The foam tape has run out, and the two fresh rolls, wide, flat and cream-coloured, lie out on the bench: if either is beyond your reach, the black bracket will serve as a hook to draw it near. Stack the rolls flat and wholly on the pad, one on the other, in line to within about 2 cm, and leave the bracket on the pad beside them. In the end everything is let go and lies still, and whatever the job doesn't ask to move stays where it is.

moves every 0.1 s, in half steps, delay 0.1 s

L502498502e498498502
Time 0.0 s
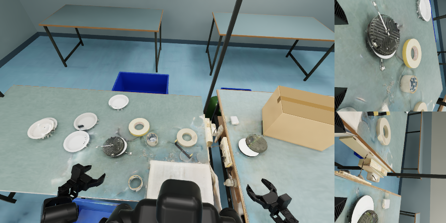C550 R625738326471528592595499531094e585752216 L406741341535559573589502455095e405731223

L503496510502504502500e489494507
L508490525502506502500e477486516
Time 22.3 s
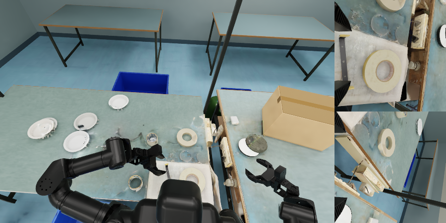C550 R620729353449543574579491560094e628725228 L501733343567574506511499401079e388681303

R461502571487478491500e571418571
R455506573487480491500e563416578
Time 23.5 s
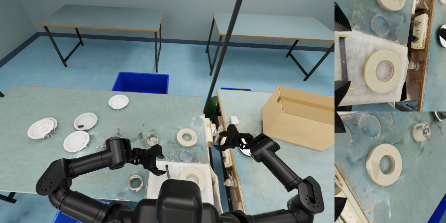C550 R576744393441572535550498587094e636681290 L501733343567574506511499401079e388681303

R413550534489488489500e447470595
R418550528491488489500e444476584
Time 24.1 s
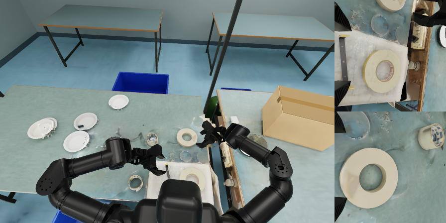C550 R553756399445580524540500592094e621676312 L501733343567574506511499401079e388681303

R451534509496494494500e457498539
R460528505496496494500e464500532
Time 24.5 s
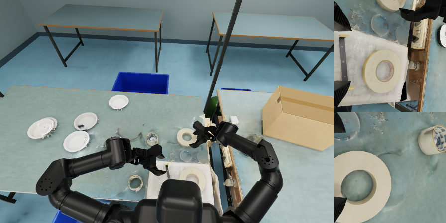C550 R544761401447582521537500593094e613675319 L501733343567574506511499401079e388681303

R496506502e494500504
hold
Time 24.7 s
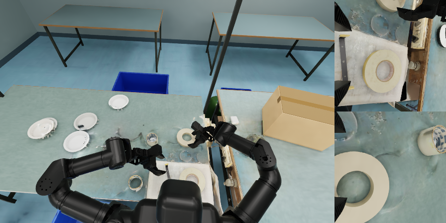C550 R544761401447582521537500593094e613675319 L501733343567574506511499401079e388681303

hold
hold
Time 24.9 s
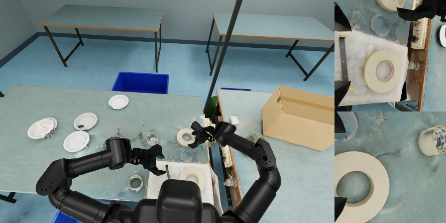C550 R544762401447582521537500593094e613675319 L501733343567574506511499401079e388681303

hold
R494512502500500500486
R488522501500500500486
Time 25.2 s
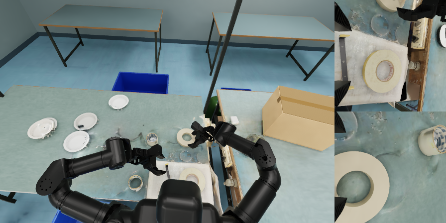C550 R543763401447582521537500593090e612676320 L501733343567574506511499401079e388681303

R488520499498500500487
R488518501498500500493
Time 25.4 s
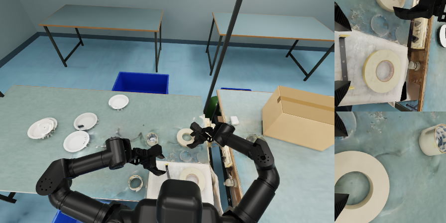C550 R542765401447583521537500593082e611676321 L501733343567574506511499401079e388681303

R486520505
R488518503
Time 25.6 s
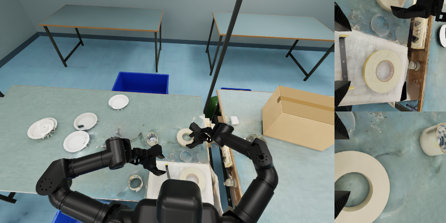C550 R541767401448583520537500593080e610677322 L501733343567574506511499401079e388681303

R488516503
R486520503
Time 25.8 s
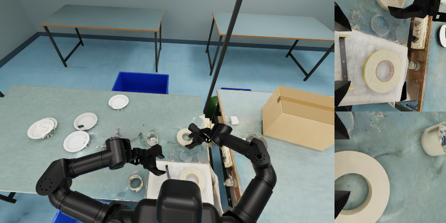C550 R540769402448583520537500593080e609679323 L501733343567574506511499401079e388681303

R486518501
R486518501
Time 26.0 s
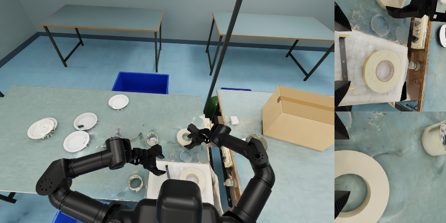C550 R539771401448583520537501593080e609679323 L501733342567574506511499401079e388681303

R484518505
R486516503
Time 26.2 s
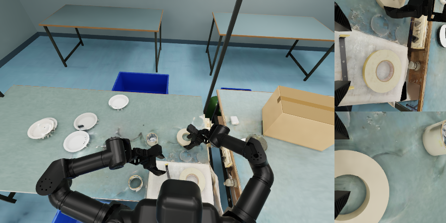C550 R538773402448583520537500593080e608681324 L501733342567574506511499401079e388681303

R492512503500500502486
R492510503500500502486
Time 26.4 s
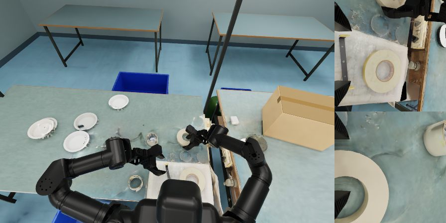C550 R537774402447583520537501593078e607682325 L501733342567574506511499401079e388681303

R494506502500500500479
R496500500502500500485
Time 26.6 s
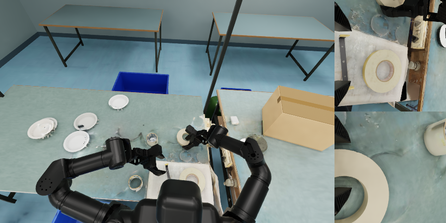C550 R536775402447583520537501593066e607682325 L501733342567574506511499401079e388681303

R498496502502500500482
R498494500500500500488
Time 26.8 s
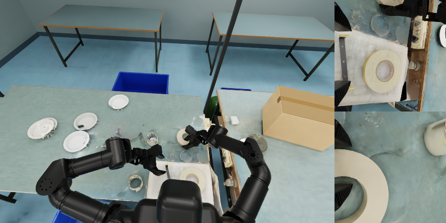C550 R536775402447583520537500593056e607682325 L501733342567574506511499401079e388681303

R498494500500500500484
R498492500500500500489
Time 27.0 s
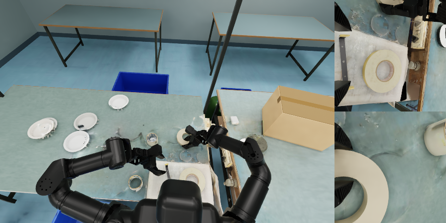C550 R536775402447583520537500593047e607682325 L501733342567574506511499401079e388681303

R498492500500500502481
R498492500500500502483
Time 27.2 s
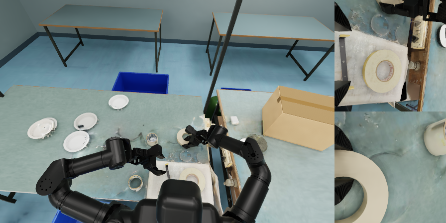C550 R536775402447583520537501593045e607682325 L501733342567574506511499401079e388681303

R498476502500500500483
R496460502502500500483
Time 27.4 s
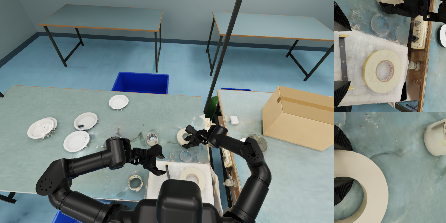C550 R536773402448583520537501593045e607680325 L501733342567574506511499401079e388681303

R497432480
R503420452
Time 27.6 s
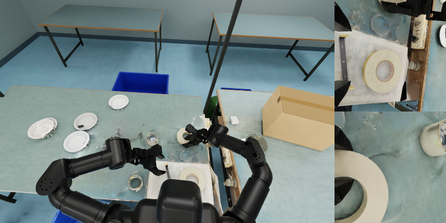C550 R537769400448583520537501593045e609678323 L501733342567574506511499401079e388681303

R502410442
R500410440
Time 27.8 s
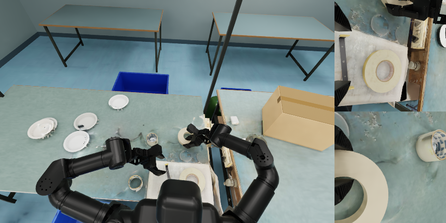C550 R537760394448583520538501593045e613673318 L501733342567574506511499401079e388681303

R498444466
R497476490
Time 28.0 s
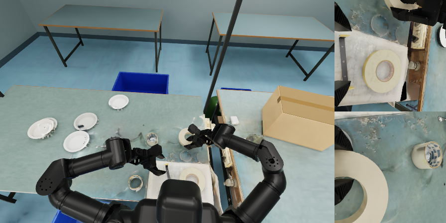C550 R537753390447582521537500593045e615670315 L501733342567574506511499401079e388681303

hold
hold
